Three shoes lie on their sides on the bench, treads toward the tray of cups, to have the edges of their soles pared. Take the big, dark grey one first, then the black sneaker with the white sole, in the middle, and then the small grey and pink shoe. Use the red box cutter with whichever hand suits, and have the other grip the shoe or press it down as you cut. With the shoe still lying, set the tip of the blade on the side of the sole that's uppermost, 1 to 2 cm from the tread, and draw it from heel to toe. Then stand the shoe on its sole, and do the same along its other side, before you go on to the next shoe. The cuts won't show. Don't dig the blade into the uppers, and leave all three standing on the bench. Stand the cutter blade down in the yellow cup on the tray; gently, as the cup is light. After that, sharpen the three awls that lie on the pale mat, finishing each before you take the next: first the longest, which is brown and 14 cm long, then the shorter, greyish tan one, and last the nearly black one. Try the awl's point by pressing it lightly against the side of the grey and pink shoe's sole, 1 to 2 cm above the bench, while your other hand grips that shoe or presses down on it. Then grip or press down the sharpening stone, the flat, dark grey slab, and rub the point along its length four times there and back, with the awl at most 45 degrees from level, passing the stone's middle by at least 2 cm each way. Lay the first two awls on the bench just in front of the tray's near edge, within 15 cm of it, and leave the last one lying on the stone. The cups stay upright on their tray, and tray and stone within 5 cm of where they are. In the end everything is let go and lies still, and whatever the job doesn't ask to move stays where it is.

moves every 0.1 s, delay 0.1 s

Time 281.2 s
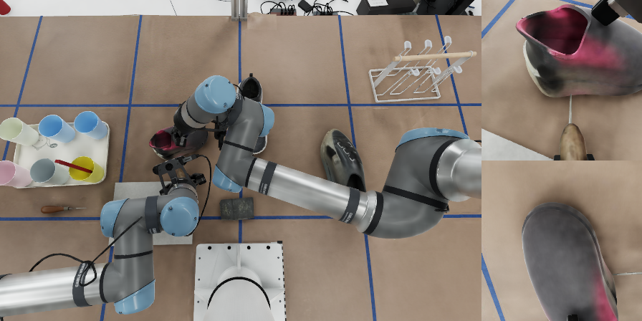C575 R453693326451587507496506400000 L459709294482588544593500538028

R502503499 L499500502
R502503499 L499500502
R502503499 L499500502
R502503499 L499500502
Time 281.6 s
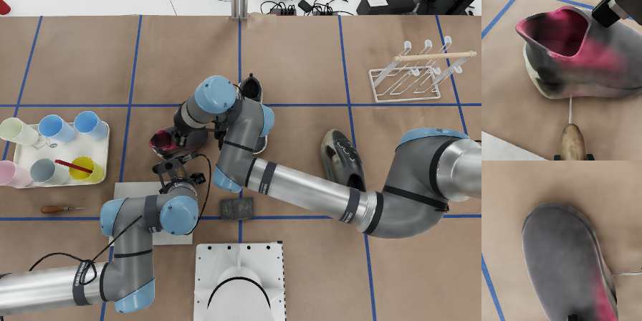C575 R453693326451587507496506400000 L459709295482588544593500538028

R502503499
R502503499 L499501502
R502503499
R502503499 L500500500
R502503499
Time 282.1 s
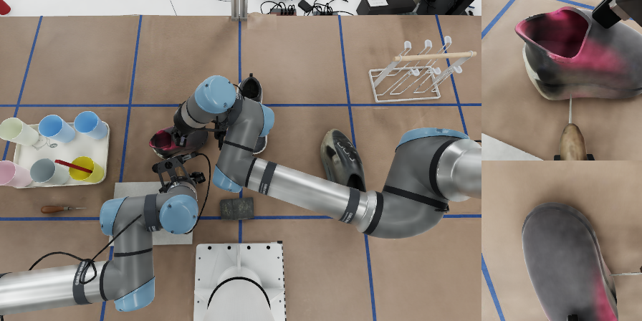C575 R453693326451587507496506400000 L459710295482588544593500538028

R502503499 L500499499
R502503499
R502503499
R502503499
R502503499 L500499500
R502503499
R502503499 L502497496
R502503499 L503494492
R502503499 L506484487
R502503499 L508475482
R502503499 L507462478
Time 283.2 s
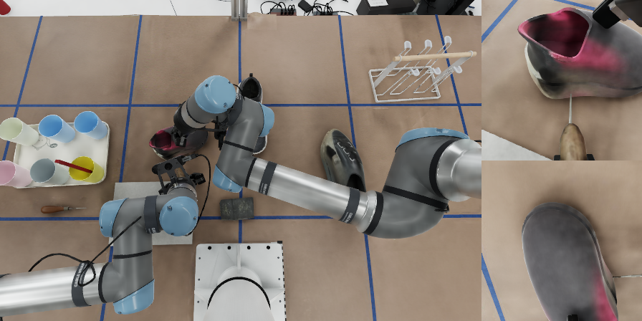C575 R453693326451587507496506400000 L459707293482588544593500538028

R502503499 L506452476
R502503499 L504460481
R502503499 L502471487
R502503499 L502483492
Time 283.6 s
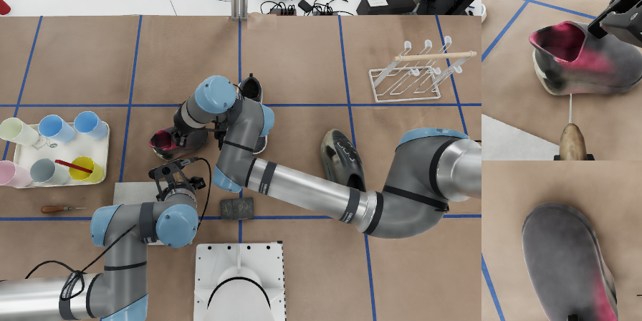C575 R453693326451587507496506400000 L460698288482588544593500538028

R502503499 L501491496
R502503499 L502495498
R502503499 L502497499
R502503499 L502499499
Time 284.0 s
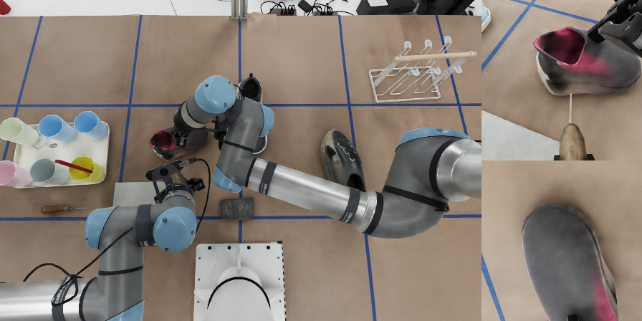C575 R453693326451587507496506400000 L460696287482588544593500538028

R502503499
R502503499
R502503499
R502503499
R502503499
R502496499
R502489499
R517471502
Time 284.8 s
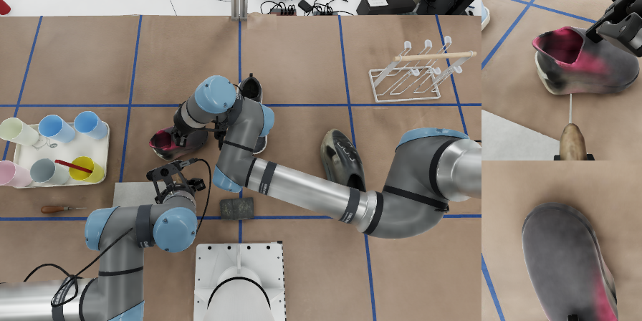C575 R454693326452587507496506400000 L461695287482588544593500538028

R531454505
R529458506
R524468505
R515480503
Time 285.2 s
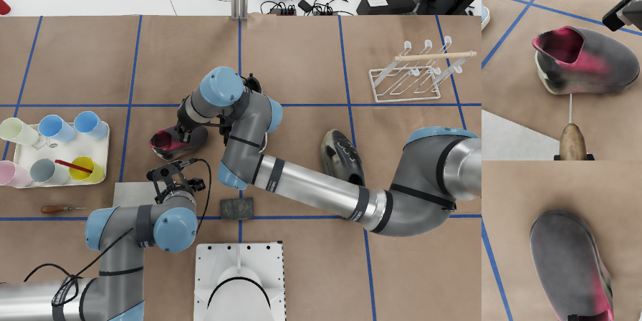C575 R459684327452587507496506400000 L461696287482588544593500538028

R509489502
R505494502
R503497501
hold
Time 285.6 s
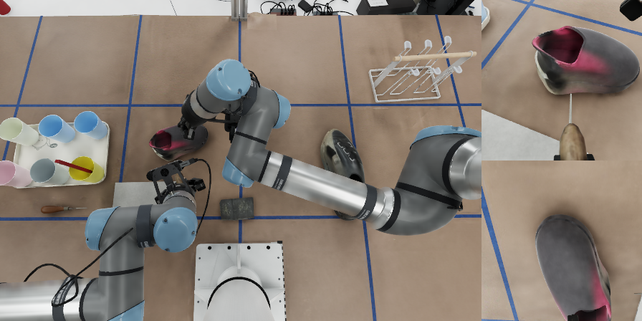C575 R461682327452587507496506400000 L461696287482588544593500538028

hold
R498501500
R498502500
R498502500
R498502500
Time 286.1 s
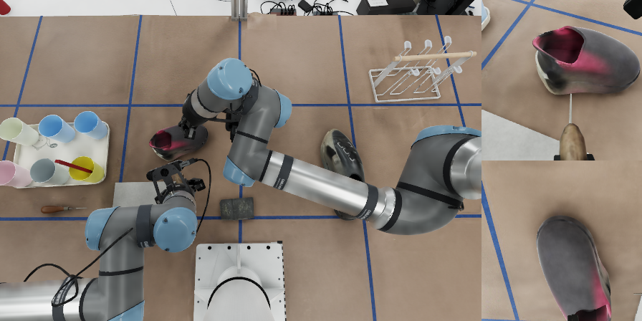C575 R462681327452588507496506400000 L460696287482588544593500538028

R498500500
R498499499
R498499499
hold
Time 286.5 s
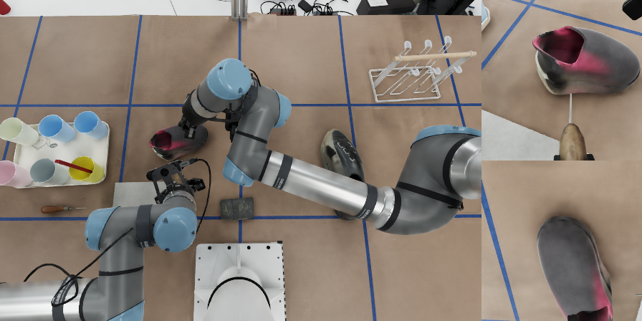C575 R461682328452588507496506400000 L460696287482588544593500538028

hold
R505506492501498500500
R518521473502492499500
R538540445504483499500
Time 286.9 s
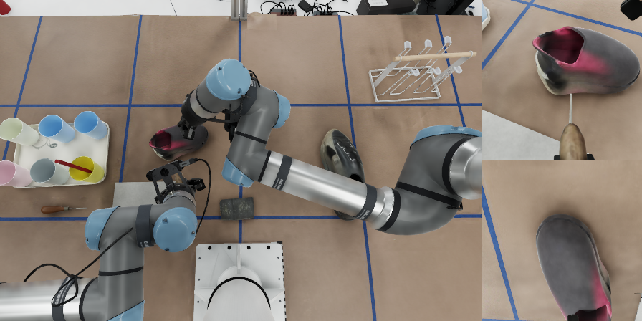C575 R461682327452587507497506400000 L460696287482588544593500538028

R562559414507473498500
R555551424506476498500
R571555404507470498500
R585552390508465499500
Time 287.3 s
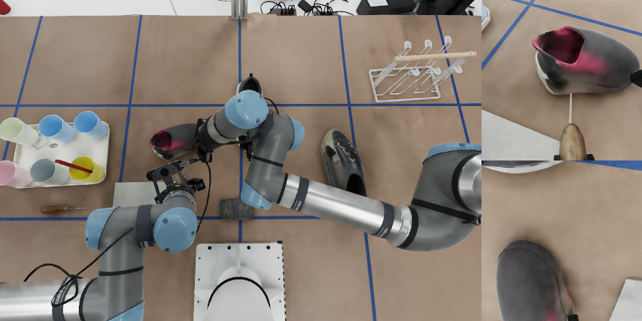C575 R472693311452588502514510402000 L460696287482588544593500538028

R571540409507472499500
R582535400508468500500
R584527401508468501500
R567518423506474501500
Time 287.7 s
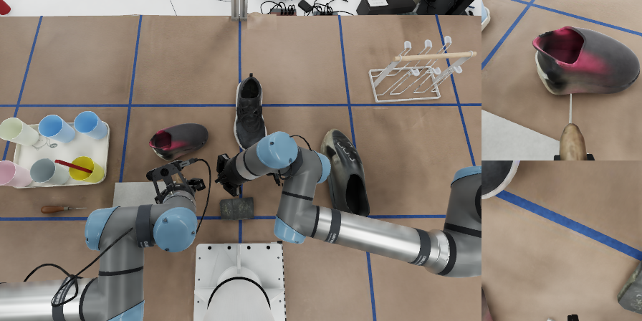C575 R492705284453588495542517411000 L460696287482588544593500538028

R564512428506476501500
R550506445505481501500
R536503462503487500500
R523501477502492500500
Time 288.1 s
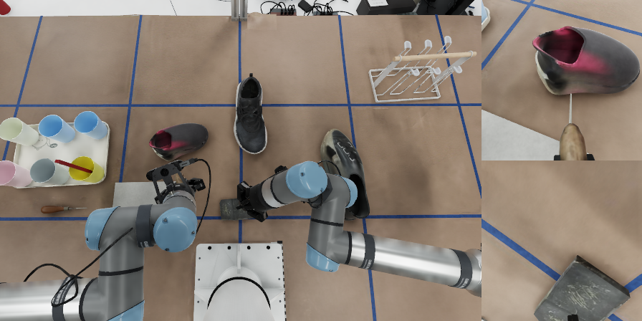C575 R505708269454588490556521420000 L460696287482588544593500538028

R513500488501495500500
R507500494
R504500498
R503500499
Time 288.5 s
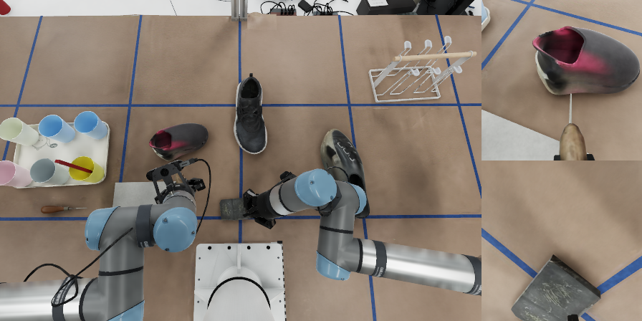C575 R509708265455588489561522423000 L460696287482588544593500538028

R502499500
R501499500
hold
hold
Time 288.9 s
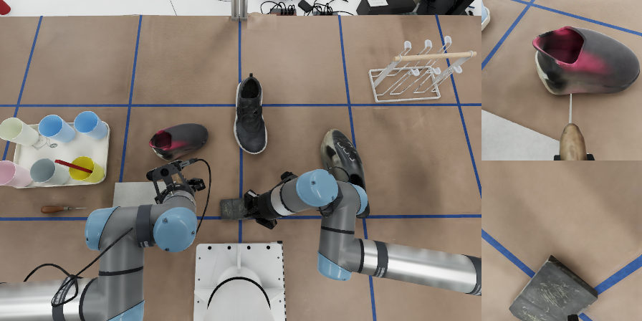C575 R510708265455588489561522424000 L460696287482588544593500538028

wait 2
R500503501
R500505502
R500507502
R500508502
R500508501
R500508501
R500507501
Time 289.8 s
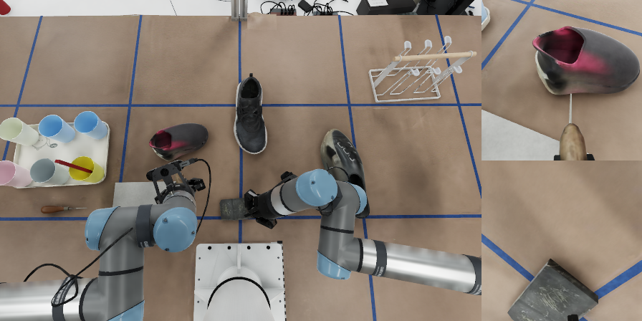C575 R510710265455588489561522424000 L460696287482588544593500538028

R500507501
R500506501
R500505501
R500505500
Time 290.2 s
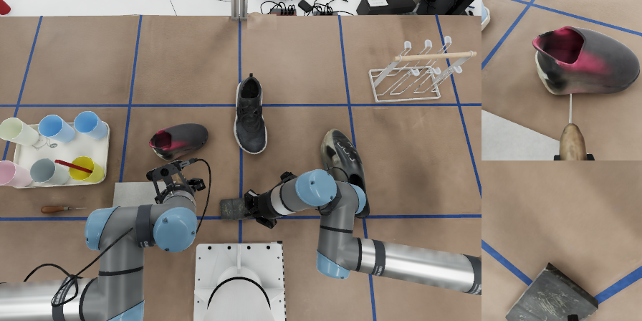C575 R510711265455588489561522424000 L460696287482588544593500538028

R500505500
R500505500
R499505500
R499504500
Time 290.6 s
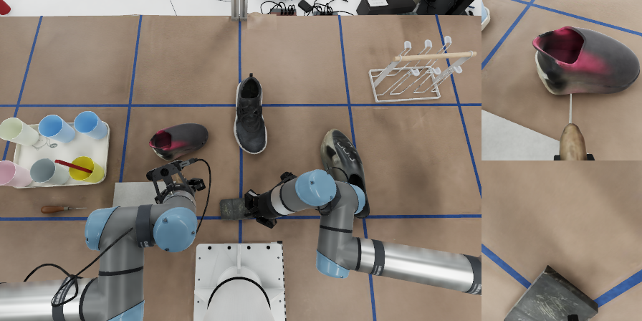C575 R510712265455588489561522424000 L460696287482588544593500538028

R499504500
R500504500
R500505500
R501505500
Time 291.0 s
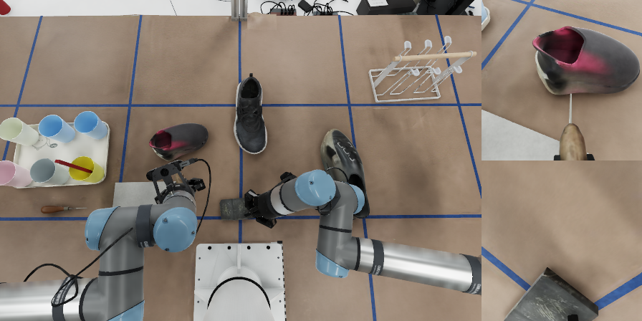C575 R510713266455588489561522424000 L460696287482588544593500538028

R501505500
R500504500
R501503500
R501503500
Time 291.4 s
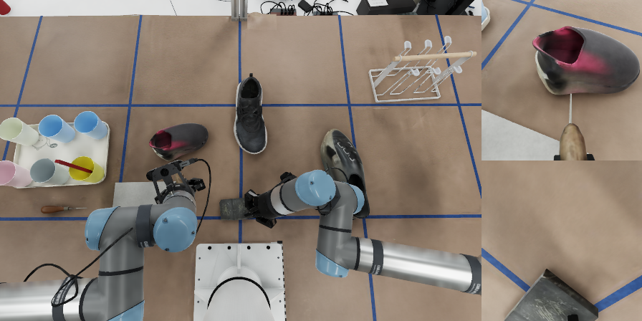C575 R510713266454588489561522424000 L460696287482588544593500538028

R501503499
R501503499
R501503499
R501503499
R501503500
R501503499 L502500499499505498490
R501503499 L503500498499510496490
R501503499 L506500496498517494490
R501503499 L508499494498523491490
R501503500 L510499493497527490490
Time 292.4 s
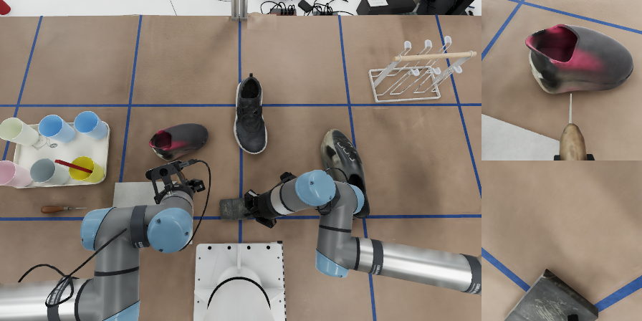C575 R510713266454588489561522424000 L461696287488589545595498531028

R501503500 L511499492496529489490
R501503500 L512499491495530489490
R501503499 L512499491494531489490
R501503499 L512499492493531490490
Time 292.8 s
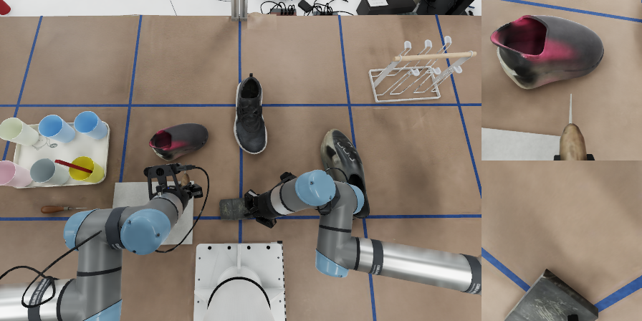C575 R510713266454588489561522424000 L464696285508591541599489505028

R501503499 L511499492493531490490
R501503499 L511500492492531491490
R501503499 L511501491492531492490
R501503499 L511501491491531492490
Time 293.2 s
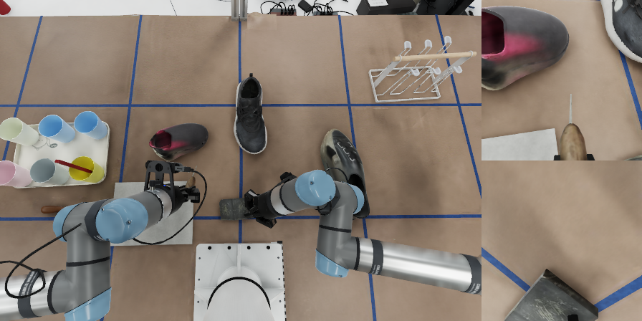C575 R510713266454588489561522424000 L467696283525592531596480481028

R501503500 L510501491490531493490
R501503500 L510502491490531494490
R501503500 L510502490489531494490
R501503499 L510502490489531495490
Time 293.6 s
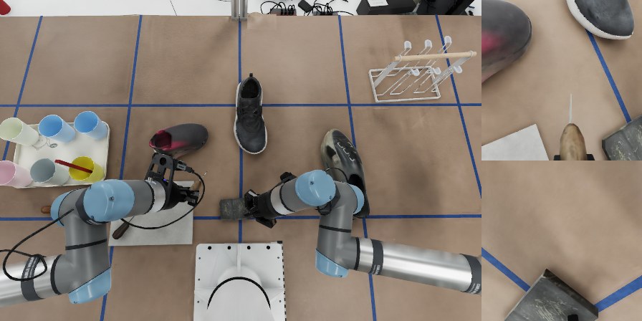C575 R510713266454588489561522424000 L470696281535592517588473461028

R501503499 L511502490489531496490
R501503499 L511502491488531497490
R501503499 L510502491489530498490
R501503499 L508502493491524498490
